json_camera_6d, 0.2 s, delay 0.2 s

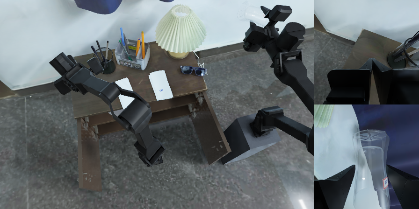R 363 -320 809, -21 -87 45, 25 -50 -83, 55. L -320 -129 927, -29 -28 92, 83 -54 9, 0. Camera 900, 1 -41 -91
{"right": {"position": [0.363, -0.320, 0.809], "rotation": [-0.945, 0.057, -0.321, 0.252, -0.495, -0.831], "gripper": 0.055}, "left": {"position": [-0.320, -0.129, 0.927], "rotation": [-0.472, -0.792, -0.386, 0.834, -0.543, 0.095], "gripper": 0.000}}

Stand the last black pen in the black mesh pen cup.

{"right": {"position": [0.363, -0.320, 0.809], "rotation": [-0.946, 0.056, -0.320, 0.252, -0.495, -0.832], "gripper": 0.016}, "left": {"position": [-0.381, 0.075, 0.920], "rotation": [-0.895, -0.435, -0.098, 0.389, -0.869, 0.306], "gripper": 0.000}}
